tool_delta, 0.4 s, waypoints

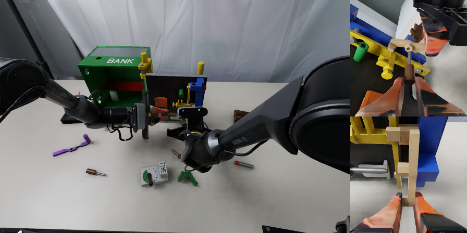R 58 422 380, 3 52 86, 100 0 -4, 15. L -35 385 404, 94 21 28, -3 83 -55, 13. Camera 481, 0 70 72, 100 0 0

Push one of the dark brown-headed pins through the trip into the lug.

R499500500500500500485 L502498507500500500487
